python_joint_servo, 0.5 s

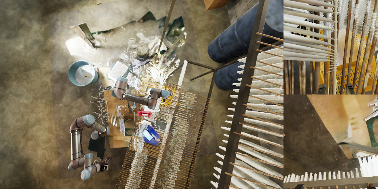R joints 44 -127 110 -95 -70 -42, 375 -411 425, 50 -2 -87, 1 100 -2, 88. L joints 99 -70 60 -95 -90 0, 666 589 394, 24 5 -97, -17 99 0, 33. Camera 410 420 1510, -3 6 -100, 91 42 0
right.servo_j([0.765, -2.211, 1.924, -1.664, -1.225, -0.726])
right.gripper.move(0.088)
left.servo_j([1.731, -1.218, 1.053, -1.650, -1.564, 0.003])
left.gripper.move(0.033)

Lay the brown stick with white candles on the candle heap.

left.servo_j([1.729, -1.282, 0.980, -1.514, -1.564, 0.001])
left.gripper.move(0.060)
